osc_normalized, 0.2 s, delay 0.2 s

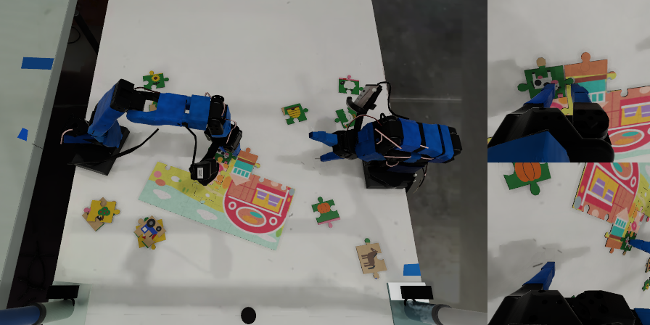R -4 -168 58, -2 58 -82, -7 81 58, 114. L 1 21 33, 0 -13 -99, -36 -92 12, 17. Camera -262 -18 636, 37 2 -93, 8 -100 1

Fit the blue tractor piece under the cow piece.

[0.000, 0.000, 0.000, 0.000, 0.000, 0.000, -1.00, -0.019, 0.008, 0.031, 0.036, 0.000, -0.004, 0.42]
